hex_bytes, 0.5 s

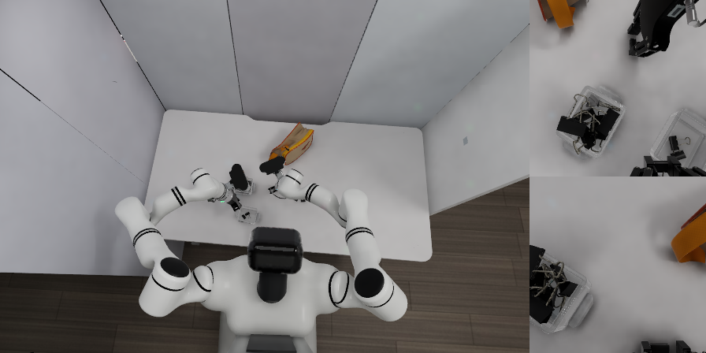R 47 1258 370, -10 97 22, 90 0 43, 31. L -113 1197 290, 23 97 4, 39 -6 -92, 18. Camera 1276, 0 95 32, 100 0 0

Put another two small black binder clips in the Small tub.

8007FE82C7F17FB809FFF85690D8797D38EF690FFF
